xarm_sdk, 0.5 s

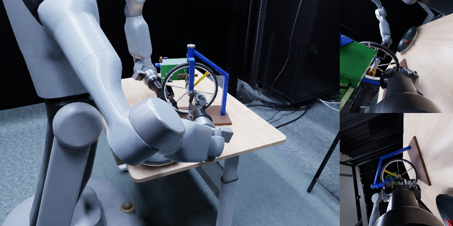R 425 -25 134, 30 95 0, -32 10 -94, 48. L 393 65 46, 15 -95 -28, -52 16 -84, 14. Camera -24 -905 628, 33 81 -49, 93 -38 -1
right.set_servo_cartesian([425.3, -24.6, 134.4, -90.0, 19.7, -17.4])
right.set_gripper_position(403)
left.set_servo_cartesian([393.4, 64.9, 45.7, -108.2, -27.7, -162.3])
left.set_gripper_position(119)

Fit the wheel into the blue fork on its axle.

right.set_servo_cartesian([425.3, -24.6, 134.4, -89.8, 19.7, -17.3])
right.set_gripper_position(511)
left.set_servo_cartesian([393.3, 64.6, 45.8, -108.1, -27.7, -162.3])
left.set_gripper_position(0)
